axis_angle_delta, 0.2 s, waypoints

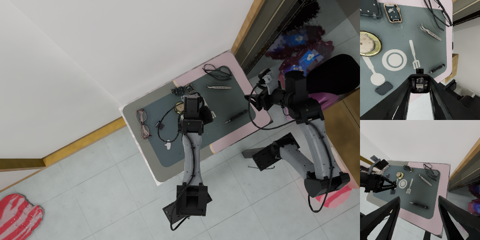R 270 -212 227, 63 36 -69, 25 -93 -26, 75. L 298 -26 108, 9 -50 -86, -21 -86 47, 37. Camera 193 158 1288, 11 -7 -99, -50 -86 0

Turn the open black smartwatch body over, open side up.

right position: 0.6 -4.4 1.7; rotation: -0.68 0.50 -0.54 17.9; gripper: 7.5
left position: 1.3 -0.2 -1.5; rotation: 0.78 -0.20 -0.59 20.1; gripper: 3.4
